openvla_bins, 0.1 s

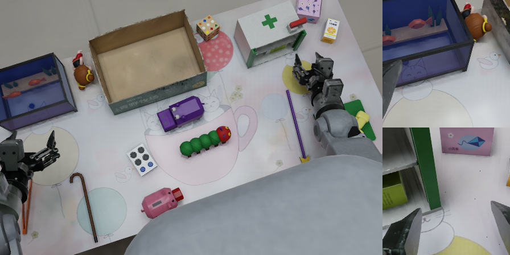R 341 -212 1255, -6 -72 69, 100 -9 0, 58. L -373 12 1012, -1 -66 75, 100 -2 -1, 88. Camera 1221, 0 -22 -97

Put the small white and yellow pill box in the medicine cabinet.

136 124 127 128 130 137 144 128 128 128 128 128 128 255
